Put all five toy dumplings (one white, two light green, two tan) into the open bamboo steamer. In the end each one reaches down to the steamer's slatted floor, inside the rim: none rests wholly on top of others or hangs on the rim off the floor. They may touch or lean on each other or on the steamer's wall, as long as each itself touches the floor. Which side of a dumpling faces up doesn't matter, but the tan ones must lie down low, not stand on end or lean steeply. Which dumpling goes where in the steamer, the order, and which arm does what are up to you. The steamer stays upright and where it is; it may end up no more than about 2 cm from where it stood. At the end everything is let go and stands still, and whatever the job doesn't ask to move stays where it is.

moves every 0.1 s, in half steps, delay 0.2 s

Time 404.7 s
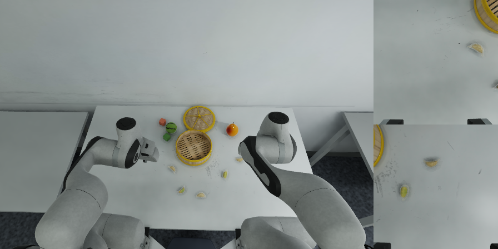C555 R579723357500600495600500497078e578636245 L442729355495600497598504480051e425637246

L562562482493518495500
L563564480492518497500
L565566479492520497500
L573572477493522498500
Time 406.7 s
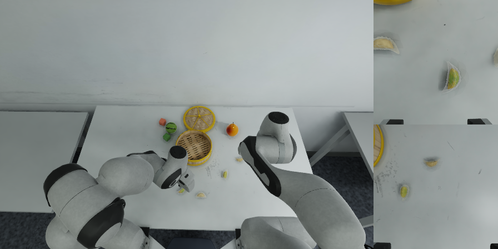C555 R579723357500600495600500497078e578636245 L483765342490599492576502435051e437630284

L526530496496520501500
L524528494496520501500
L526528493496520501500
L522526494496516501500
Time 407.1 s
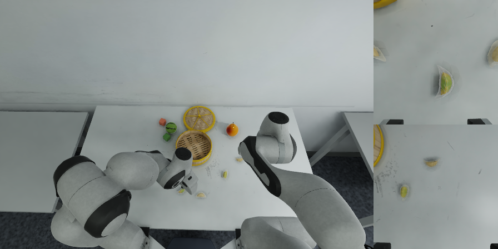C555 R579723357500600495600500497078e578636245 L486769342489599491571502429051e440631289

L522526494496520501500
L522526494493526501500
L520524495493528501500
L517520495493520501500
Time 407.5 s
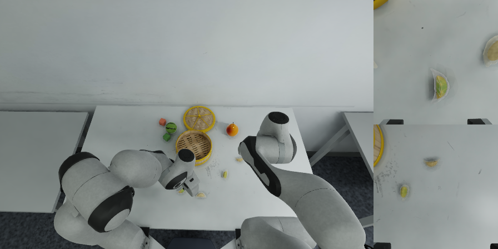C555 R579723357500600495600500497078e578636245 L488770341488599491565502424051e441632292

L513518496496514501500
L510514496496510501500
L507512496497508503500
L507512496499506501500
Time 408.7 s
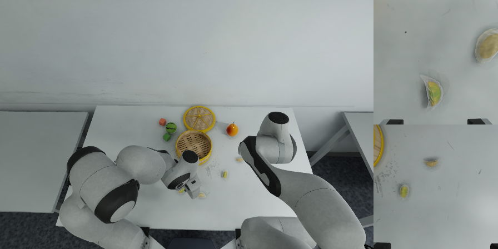C555 R579723357500600495600500497078e578636245 L491774340486598490557500418051e443633297

hold
hold
hold
hold
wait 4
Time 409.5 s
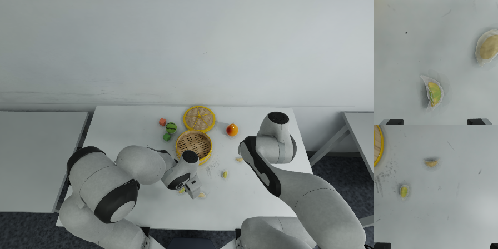C555 R579723357500600495600500497078e578636245 L491774340486599490557500418051e443633297

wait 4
L496524498500496500500
L496550498500490500500
L494572497497486500500
L497582494494486500500
L500574494492488500500
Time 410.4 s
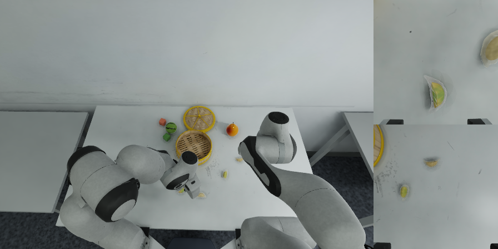C555 R579723357500600495600500497078e578636245 L490775341486599492559502419051e444634299

L505566493493490498500
L509554498494492500500
L511544501497494500500
L511536503
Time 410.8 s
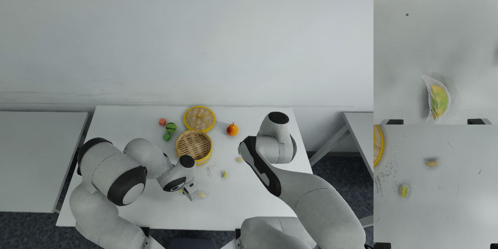C555 R579723357500600495600500497078e578636245 L488784339487599490564501423051e447637307

L513532505
L513530505
L511532503
L511530503
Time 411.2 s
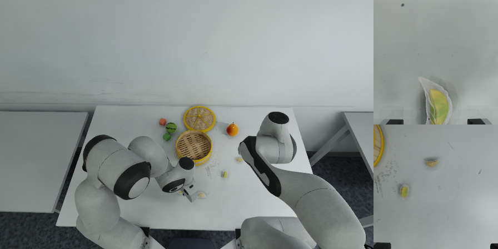C555 R579723357500600495600500497078e578636245 L487788339487599490565501424051e449639311

L510530505
L510528505
L511524506
L513520505
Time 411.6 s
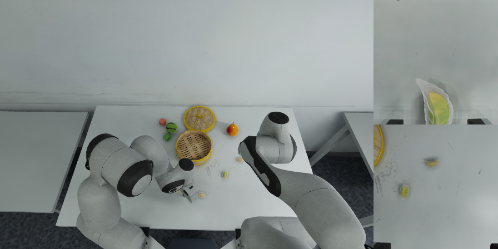C555 R579723357500600495600500497078e578636245 L487790339487599490565501424051e450640313

L513516505
L513514505
L511514506
L511514506
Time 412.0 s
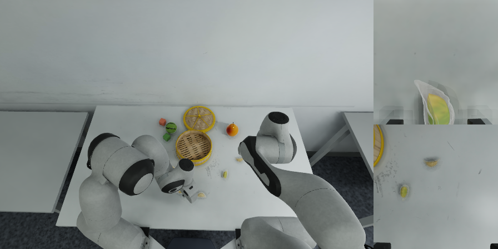C555 R579723357500600495600500497078e578636245 L487791339487599489565500424051e451641314

L510514505
L507512505
L504508502
hold
hold
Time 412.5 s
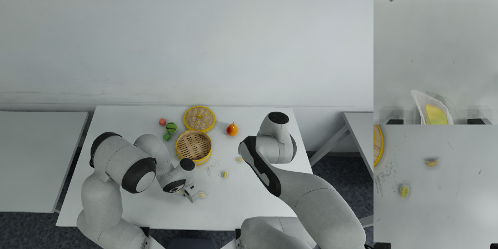C555 R579723357500600495600500497078e578636245 L489793339487599489566500424051e452642316

L497494500
L497494500
L497494500
L497494500
L497494500
L497494500
L497494500
L497494500
L497494500
L497494500
L499496499
L497498497
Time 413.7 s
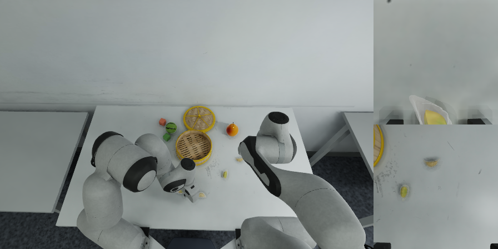C555 R579723357500600495600500497078e578636245 L489794340487599488566500425051e452643317

L496498496
L496500496
L497500497
L499500499499498501487
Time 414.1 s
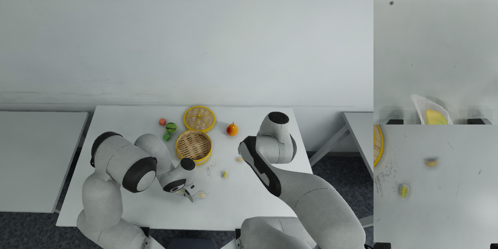C555 R579723357500600495600500497078e578636245 L489793340487599489566500425051e452643316

L500498500500498500487
L500500500500498500481
L500500500500498500492
L500500500499500501479
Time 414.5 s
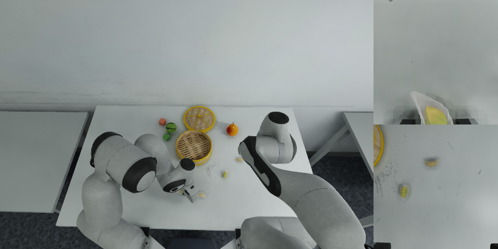C555 R579723357500600495600500497078e578636245 L489793339487599489566500425031e452643316

L500500500499500501490
L500500500500500500493
L501500501500500500493
L504490502500500500493
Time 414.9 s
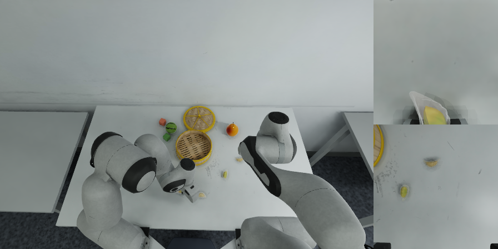C555 R579723357500600495600500497078e578636245 L488793339487598488566500425017e452642316

L506480503
L504482502
L504484502
L504492499
L502496496
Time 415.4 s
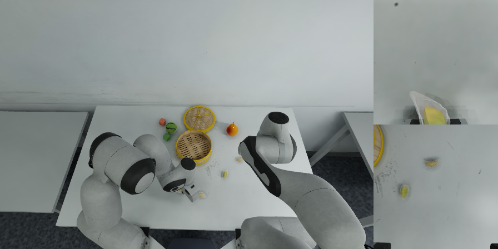C555 R579723357500600495600500497078e578636245 L489791340486598489565501424017e451642315

L500500494
L500500494
L502500496
hold
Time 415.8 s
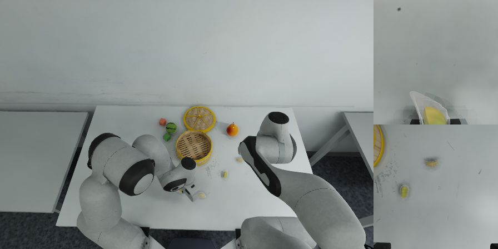C555 R579723357500600495600500497078e578636245 L489791340486599490566501425017e451641314

hold
hold
hold
L503470516499500499506
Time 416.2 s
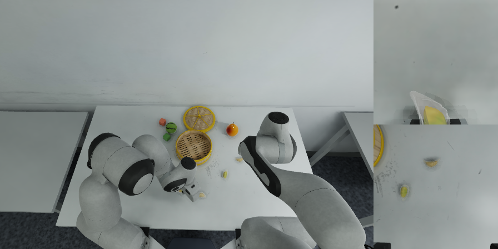C555 R579723357500600495600500497078e578636245 L489791339487598489566500425017e450641314

L507440529
L514404555504482499500
L523376576510466499500
L530392589513462499500
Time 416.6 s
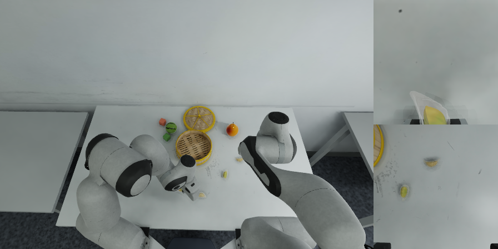C555 R579723357500600495600500497078e578636245 L489787341488598486567498426017e449639312

L537418591510464499500
L541450590507462499500
L535482565503470500500
L538502571503468500500
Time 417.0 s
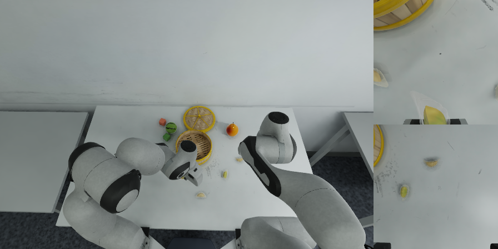C555 R579723357500600495600500497078e578636245 L493771353491599490578501438017e443634302

L543516580501466499500
L548522594503462500500
L539526578500470500500
L540528583501468501500
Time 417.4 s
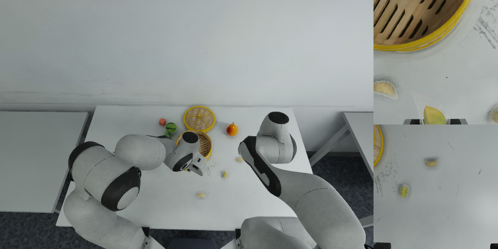C555 R579723357500600495600500497078e578636245 L498767363494600492588501452017e444635305

L542528588503464503500
L542526588506464503500
L546530596506460503500
L549536599508454503500
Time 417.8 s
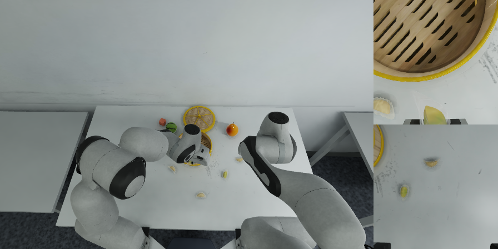C555 R579723357500600495600500497078e578636245 L502767372497600491593500464017e445638311

L540536580507464505500
L535554571508462506500
L530564562508460506500
L523562552508466506500
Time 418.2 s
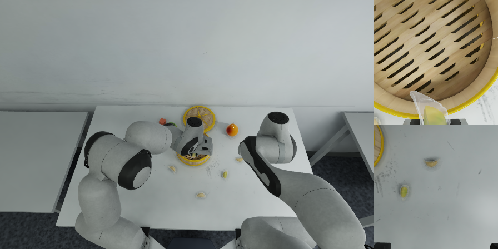C555 R579723357500600495600500497078e578636245 L507768383501600493599498483017e448642318

L521566543510466505500
L514564536510466505500
L511562530513466505500
L510550526510474505500
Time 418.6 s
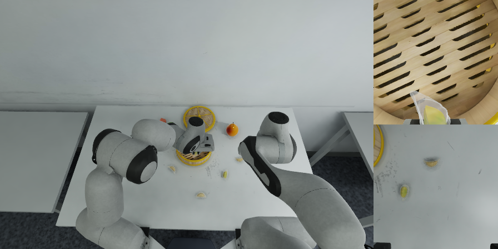C555 R579723357500600495600500497078e578636245 L510774387502600494600498501017e451646323

L509546524510480505500
L509540522510484505500
L507540523510486505500
L508542520508488506500
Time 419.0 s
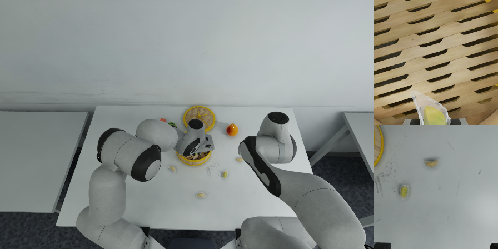C555 R579723357500600495600500497078e578636245 L510779388502600496599498513017e453649325

L508542520508492506500
L508544520508494506500
L508538520507496505500
L508532520507496505500
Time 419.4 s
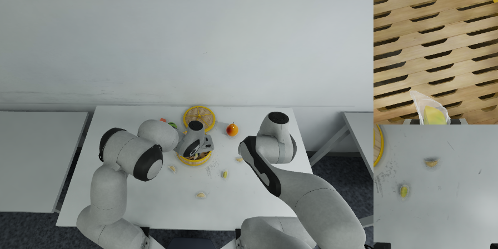C555 R579723357500600495600500497078e578636245 L510781388502600496598498518017e455650326

L509528522507496505521
L507524523508496506521
L506524522508498506513
L508524520508498506500
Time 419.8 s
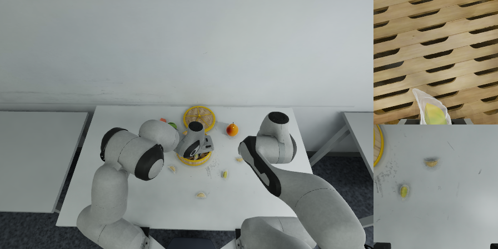C555 R579723357500600495600500497078e578636245 L510782388503600496598498518032e455651327

L506524516507498505500
L507518510
L504510507
L500502503
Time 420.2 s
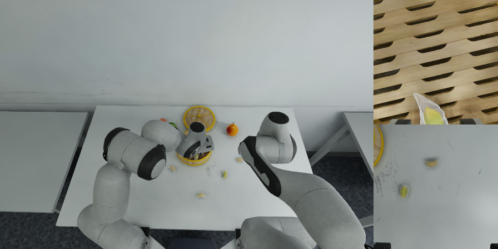C555 R579723357500600495600500497078e578636245 L511785390501600499598500519038e457652328

L497494503
L497492500
L497492497
L497494497
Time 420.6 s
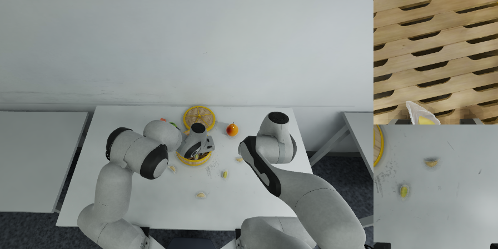C555 R579723357500600495600500497078e578636245 L511786391500600500598500519038e458654329

L496494496
L496494496
L496494496
L496494496
L496494496
L496496496
L496498493
L496500493
